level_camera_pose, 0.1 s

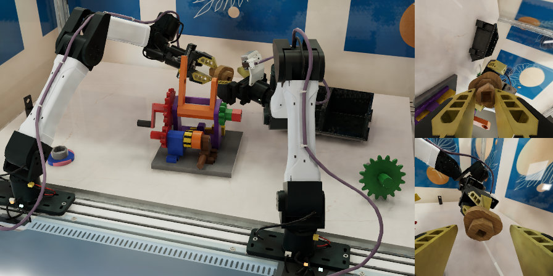R 60 615 1320, -73 -7 68, 69 -10 72, 84. L 16 615 1356, 92 30 -26, 36 -90 24, 25. Camera 756, 0 52 85, 100 0 0
R515654580427493568569490572084 L504654589592530474536410524025

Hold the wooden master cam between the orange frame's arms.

R515654581428493569569491572084 L504654589592530474536410524000
